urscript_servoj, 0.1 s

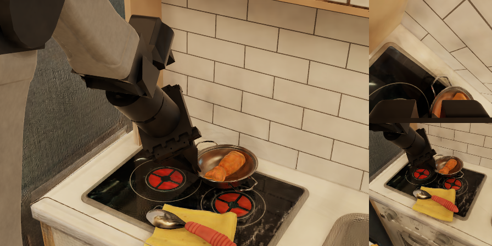R joints 14 109 59 -2 12 -31, 426 45 23, 64 -6 -77, 49 -74 46, 4. Camera -131 -283 499, 72 45 -52, 53 -85 0
servoj([0.2430, 1.8953, 1.0301, -0.0380, 0.2138, -0.5467])
rq_move(240)

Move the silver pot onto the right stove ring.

servoj([0.2218, 1.8048, 1.0320, -0.1330, 0.2003, -0.5640])
rq_move(255)
